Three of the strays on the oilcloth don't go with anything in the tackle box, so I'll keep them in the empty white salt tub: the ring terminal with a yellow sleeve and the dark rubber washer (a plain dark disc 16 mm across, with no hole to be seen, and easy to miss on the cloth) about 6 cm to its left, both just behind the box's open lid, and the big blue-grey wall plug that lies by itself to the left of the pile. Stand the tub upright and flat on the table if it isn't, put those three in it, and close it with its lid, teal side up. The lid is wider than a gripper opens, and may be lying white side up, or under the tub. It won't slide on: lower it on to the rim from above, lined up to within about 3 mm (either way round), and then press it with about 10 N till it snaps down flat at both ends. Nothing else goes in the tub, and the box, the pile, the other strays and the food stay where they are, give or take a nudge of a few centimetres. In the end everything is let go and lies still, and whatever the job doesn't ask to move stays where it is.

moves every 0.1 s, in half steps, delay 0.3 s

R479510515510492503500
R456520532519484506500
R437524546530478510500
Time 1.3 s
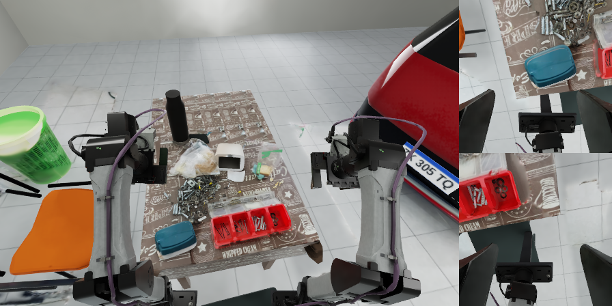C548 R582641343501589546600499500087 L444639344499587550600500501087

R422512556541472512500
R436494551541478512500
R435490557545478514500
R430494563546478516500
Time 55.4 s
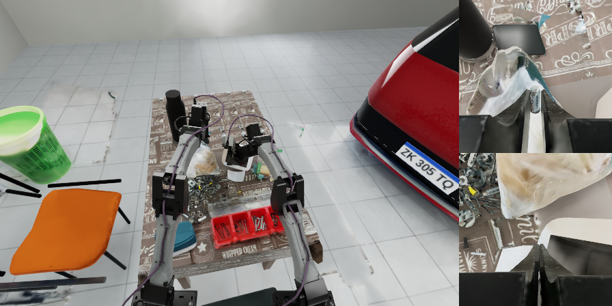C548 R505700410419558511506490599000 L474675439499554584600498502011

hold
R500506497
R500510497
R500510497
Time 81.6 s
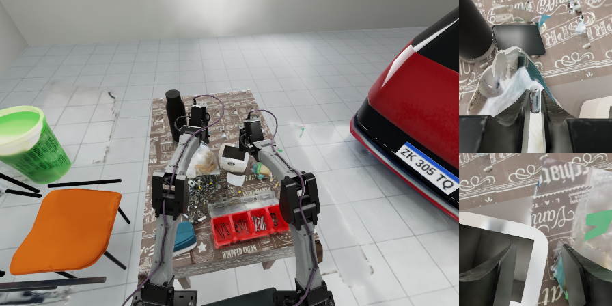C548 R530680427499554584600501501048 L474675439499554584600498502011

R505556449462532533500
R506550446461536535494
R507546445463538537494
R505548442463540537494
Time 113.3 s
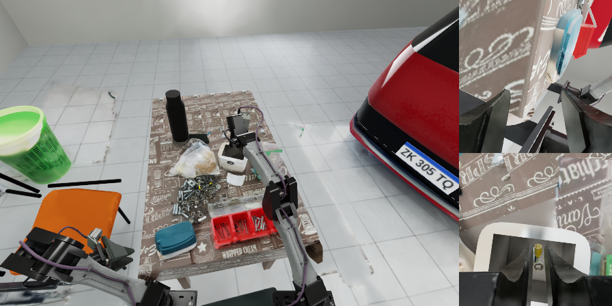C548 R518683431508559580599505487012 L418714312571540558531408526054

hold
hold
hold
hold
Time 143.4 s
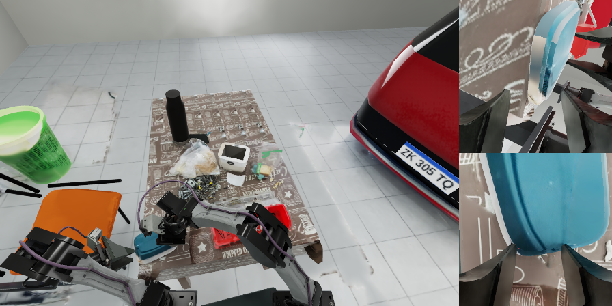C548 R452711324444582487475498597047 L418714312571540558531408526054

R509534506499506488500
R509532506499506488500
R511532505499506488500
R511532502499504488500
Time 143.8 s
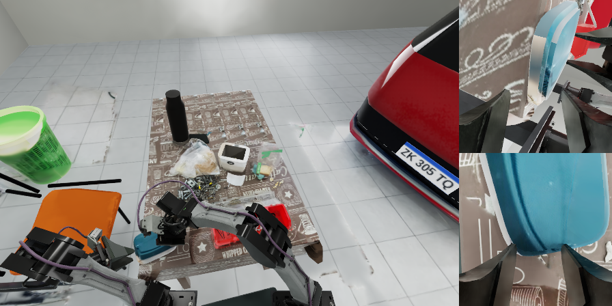C548 R451711324444582487476499597047 L418714312571540558531408526054

R513530501500502490500
R513530501500502490500
R514530499500502490500
R514530499500502490500
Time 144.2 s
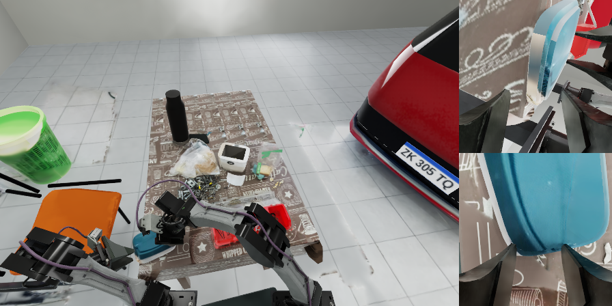C548 R450711325444582487477500597047 L418714312571540558531408526054

R514530499500500490500
R507508500502500496500
R501486502504500502500
R508462504504500505500
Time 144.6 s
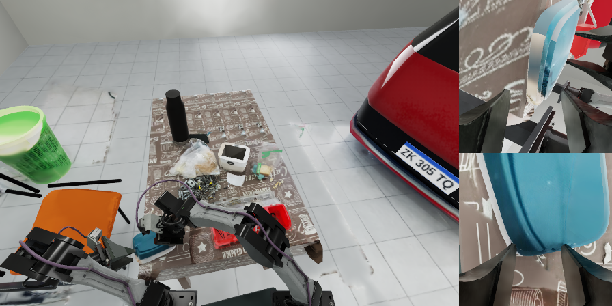C548 R450711325444582488478500598047 L418714312571540558531408526054

R515440507504500509500
R526424516509500509500
R539408523511502509500
R526406533527506513500 L510498510500502500500
R513410545541508519500 L522496521500506500500
R498426551552510521505 L530496528
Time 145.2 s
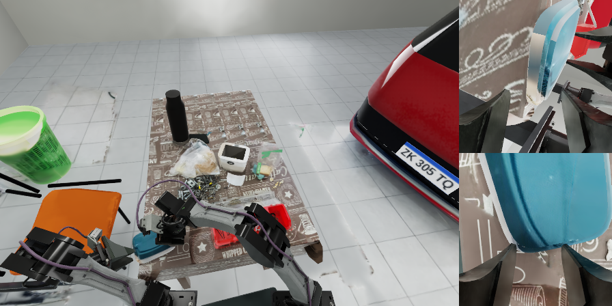C548 R453710324446584488479500598047 L418714312571540558531408526054

R480434561559512524505 L534496533
R469428562564510527500 L521496529
R463418564567510531500 L508498524504496505500
R467402566566516533500 L499500518504496505500
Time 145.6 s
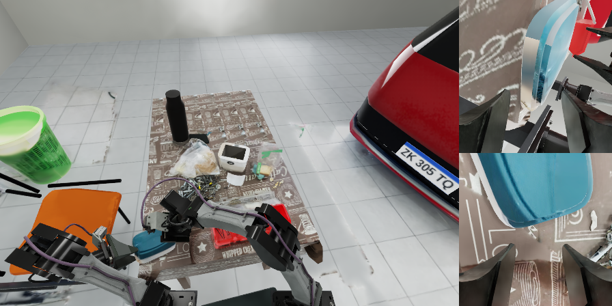C548 R457708329447584505485485598052 L423713315574539555530408525054

R468390568564520537500 L501500514
R473382564564522540500 L501490512
R477376561564524540500 L501482512
R484372556564526540500 L501470512501496502495
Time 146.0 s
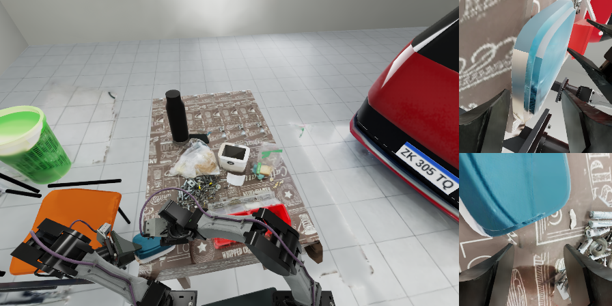C548 R456709334445579527490462592052 L424713316573540555531408525054

R490368551565526542500 L504462512501496502495
R501364546561530543505 L505458511502496499488
R509360543557534545505 L510454510499496496491
R518356539555536549505 L514454509500498493485
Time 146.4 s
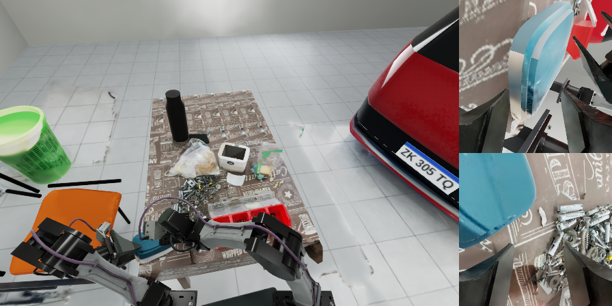C548 R456705339444566550502441580052 L423712317572542555534409524050

R526354533554538550500 L514456509499498491490
R538358525552540548500 L514460509500496493479
R546360519551540550500 L511464509500496493485
R558364512545544551500 L511470509500496493473
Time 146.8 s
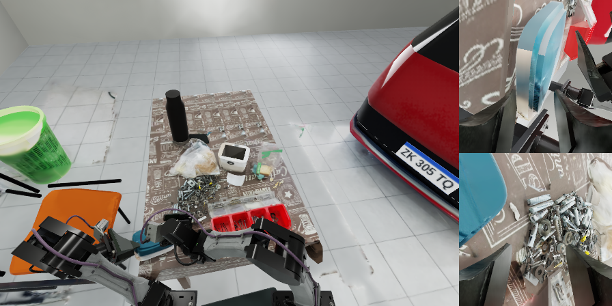C548 R459700341447548570518426565058 L423708317572542555535409524033

R565368507540544552500 L510476507500496493475
R551378510532536548500 L510480507500496493476
R549386506529532546500 L510480507500496493476
R550396504523528542500 L510480507500496493490
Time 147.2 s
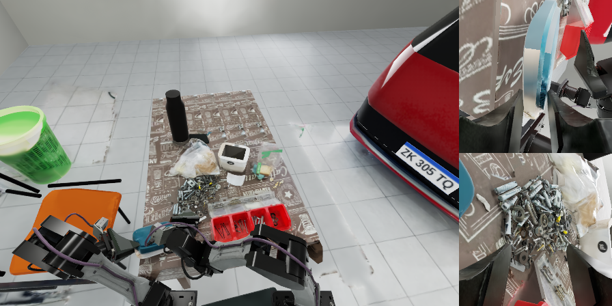C548 R466694341456529585536419546058 L424706318572542555535409524024

R550404498521526539500 L510480507500496493490
R545408497519522536500 L509482506498498494490
R536414499516518533500 L505488504
R533420501517516530500 L503494500
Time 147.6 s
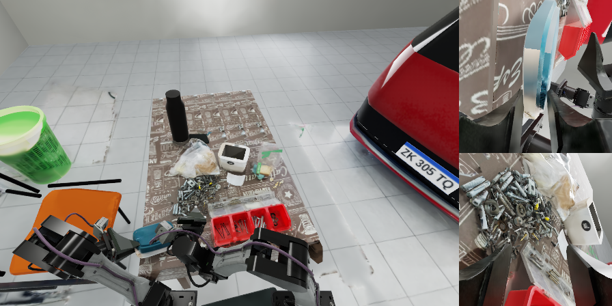C548 R472689341465516592550420533058 L424705318572542556534409524024

R532424499516514528500
R533428498514514527500
R532432496513514525500
R532434496512512526500
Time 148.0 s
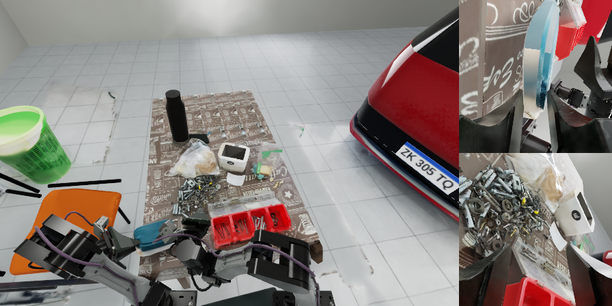C548 R476686340471510595557422526058 L425703319572540556532409525024

R526438498509510523500
R522442499510508520500
R516442501509504519500
R513444501507504517500
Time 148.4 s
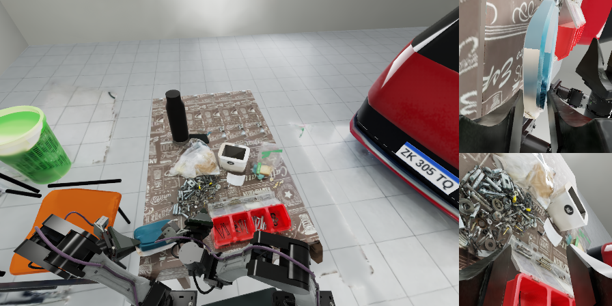C548 R478684340475506597561423521058 L425703319572540556531409525024

R513448501506502515500
R513448501506502515500
R510452500506502515500
R508462501504502512500
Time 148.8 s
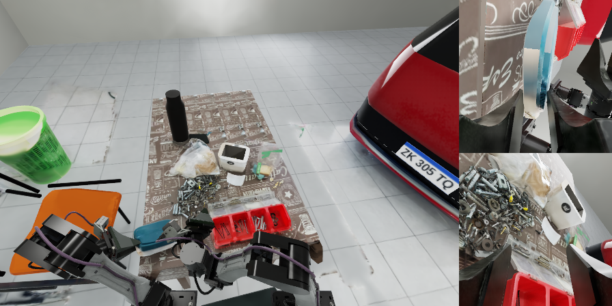C548 R479683340476505597562424519058 L425703319572540556531409525024

R504480502502500506500
R503496500
hold
R500504500
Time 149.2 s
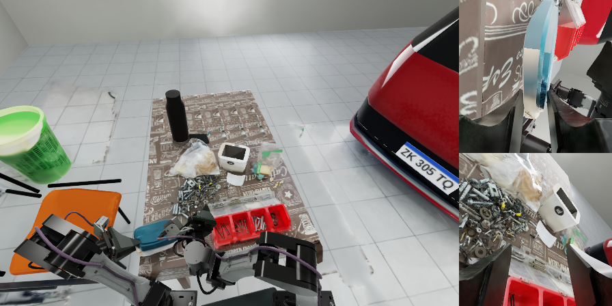C548 R480676340477501597568428516058 L425703319572540556531409525024

hold
hold
L501482519501502504490
L504462539500506507490
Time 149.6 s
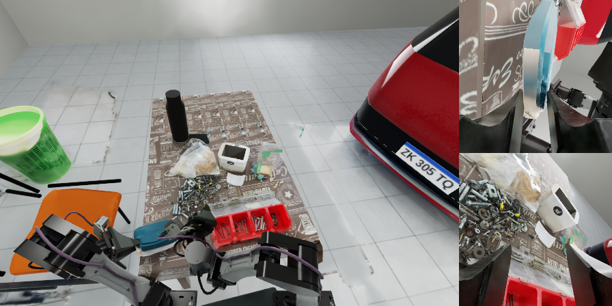C548 R480677339477501597568428516059 L425703319572540556531409525024

L504440564501508512490
L500422579501508514490
L501414583502504513490
L506414582500502510490
L518418579497502507490
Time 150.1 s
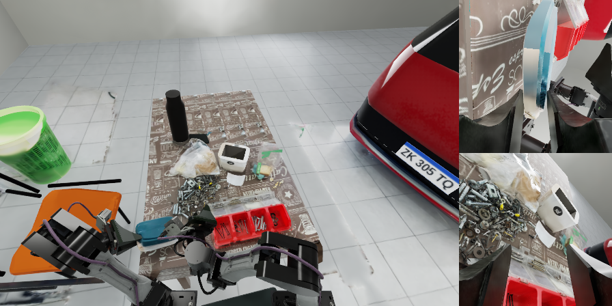C548 R480677339477501597568428516059 L426697325573545551539411523024

L528424576497502507490
L542432568496502508490
L551438564495504511490
L542452554497502510490
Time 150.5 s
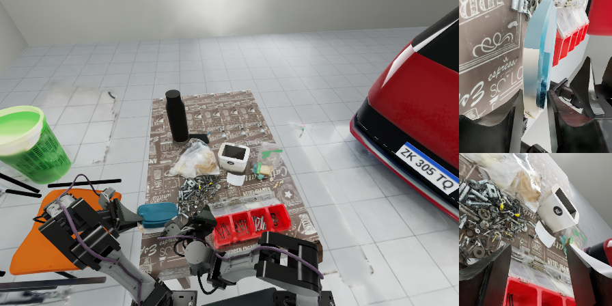C548 R480677339477501597567428516059 L428686337572552546547415521024

L543462553501502514490
L544470554503502518490
L543474553507504520490
L548474556509506523490
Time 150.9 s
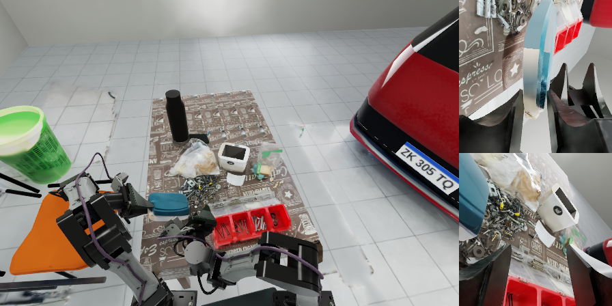C548 R480677339477501597567428516059 L439678343574555539549417525024

L547474558509504523490
L538476559510504525490
L537474562512504523490
L529474560514502522490
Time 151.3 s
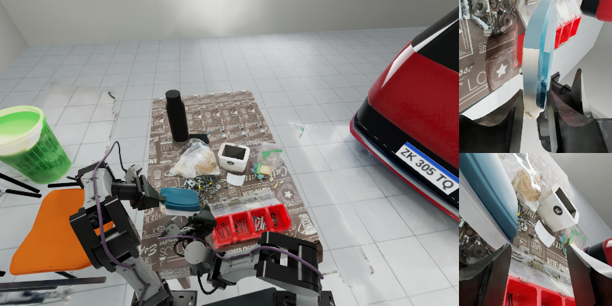C548 R480677339477501597567427516059 L450674347573560532555420525024

L525476558515502521490
L515480551517500517490
L508480549519498516490
L507482547519500516490
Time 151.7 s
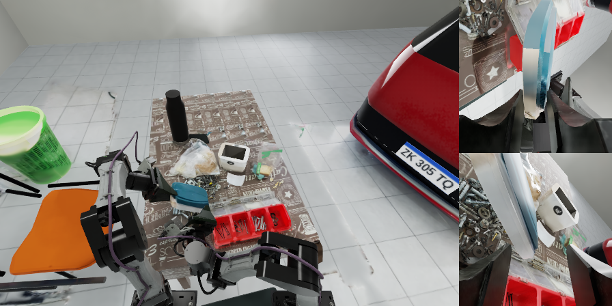C548 R480677339477501597567427516059 L459671351571566527561425524024

L505480548522500516490
L505480548523502515490
L504482546522500514490
L504482546522500514490
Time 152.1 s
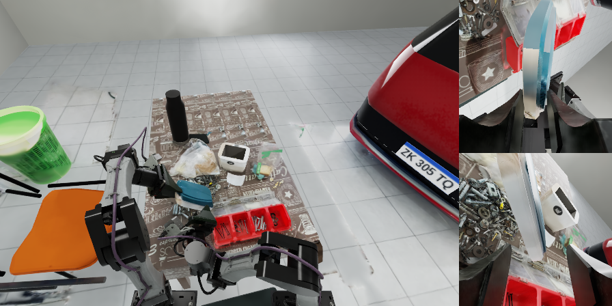C548 R480677339477501597567427516059 L462669353569568525564427525024

L504482546522502514490
L502480548524502512490
L497482544523502511490
L493486542521500509490
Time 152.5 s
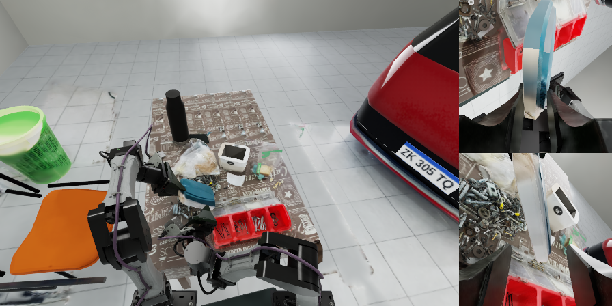C548 R480677339477501597567427516059 L465669354567570524566429525024

L491490539521500509490
L493492537520500508490
L493492537520500508490
L493492537520500508490
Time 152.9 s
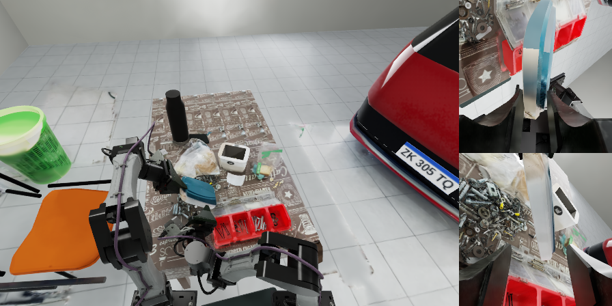C548 R480677339477501597567427516059 L465668355567571524567429523023

L493492535520500508490
L494494529516500505490
L495498521511500505490
L497498512507500503490
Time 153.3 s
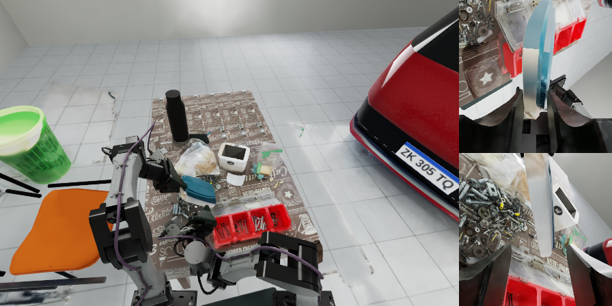C548 R480677339477501597567428516059 L465667357565571527568429521023

L497498507
hold
hold
hold
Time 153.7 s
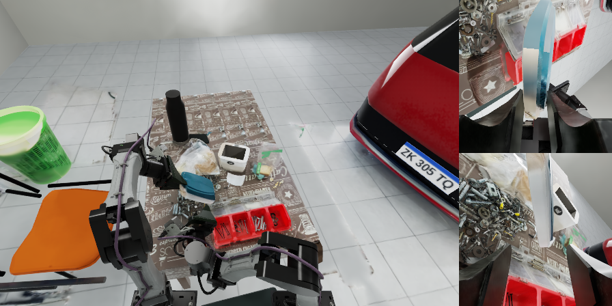C548 R480677339477501597567428516059 L464667359564571530569430518023

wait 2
R496494522500504490500
R492490540499506478500
R490488537500506480500
R488494541501504482492
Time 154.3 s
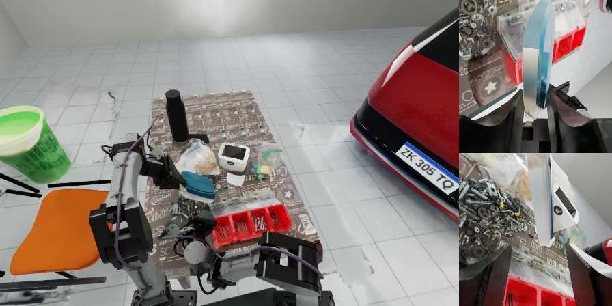C548 R480677340477501597567427517059 L464666360564570530569430517023

R486506535500500483492
R483512537498498484495
R484516529499496486500
R482524523497496485500
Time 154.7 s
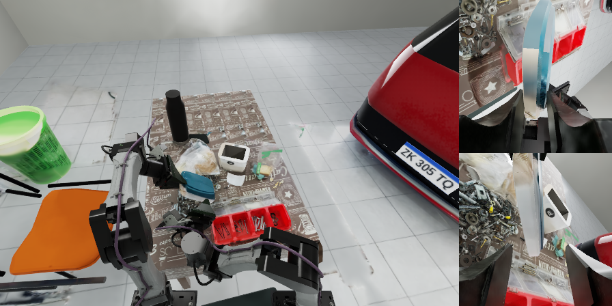C548 R480673345482501598564424513051 L464666360564570530569430517023

R480530520497496485500
R479530522498496487500
R482530526499496488500
R484530522499496488500
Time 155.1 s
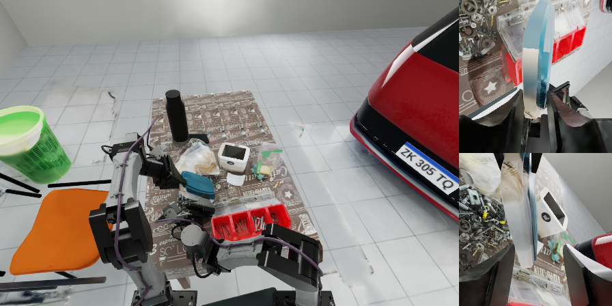C548 R480672349482502598563423513051 L464666360564570530569430517023

R482526520499496491500
R480522520500496493500
R482522516500496493490
R484524512499498491490
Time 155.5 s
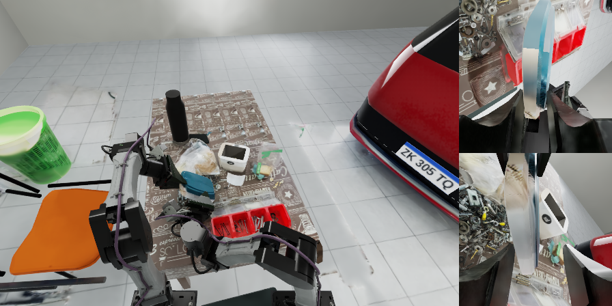C548 R480673352482502598562422513051 L464666360564570530569430517023

R484524509499498491493
R487520509498498494500
R489520508498498494500
R489520508498498494500
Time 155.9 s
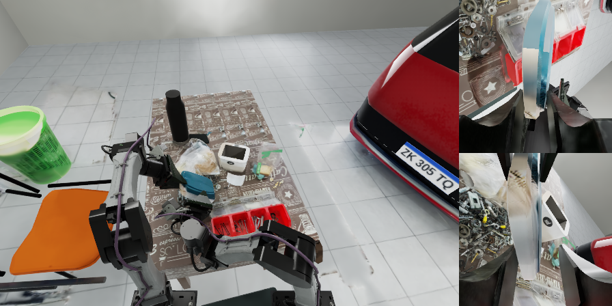C548 R479673353481502598561422514041 L464666360564570531569430517023

R490520507500500493460
R492516503498498494460
R496508501499500496479 L499504498
R500504500500500497479
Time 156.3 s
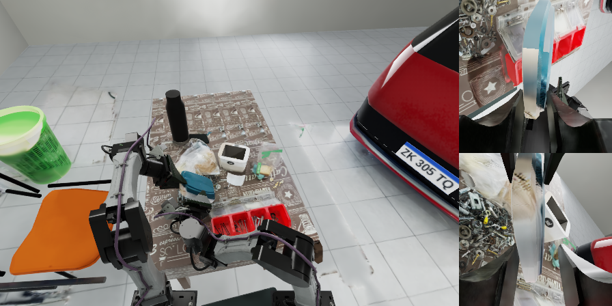C548 R478675354480503598560421515022 L465666360564570531569429517023

R500504500500500497479
hold
hold
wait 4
L502502496
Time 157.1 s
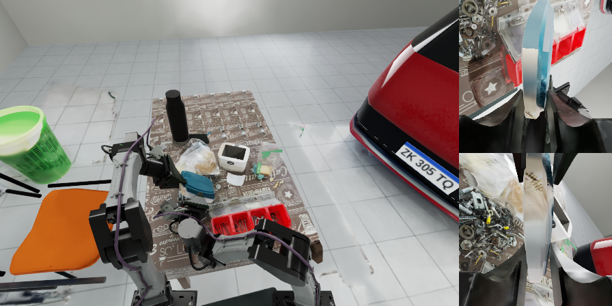C548 R477675354480503598560421514022 L464666360564570531569430517023

hold
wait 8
L500500497500500500516
L502500499500500500516
L500500497500500500514
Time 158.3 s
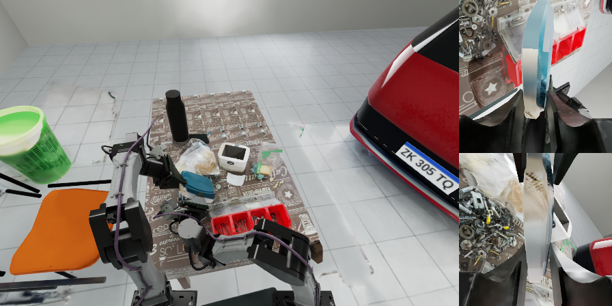C548 R477675354481503598560421514022 L464666360564570531569430517023

hold
R500494500500500510490
R500494500500500510490
R500494500499500508490
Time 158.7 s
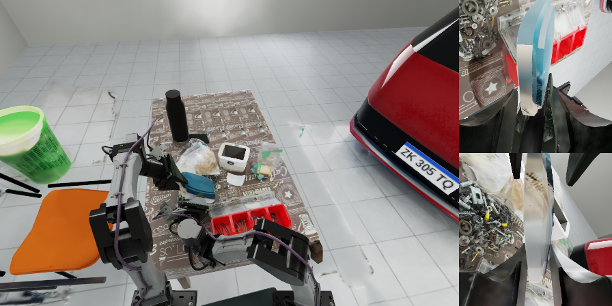C548 R477676354481504598556418514022 L464667360564570531569430517038

R499494498499500508490 L485480493
R500494500500500507490 L471464487
R519492519499506496490 L470450500
R537490540497512482490 L470440520
R551490560496518471490 L492454547502502499488
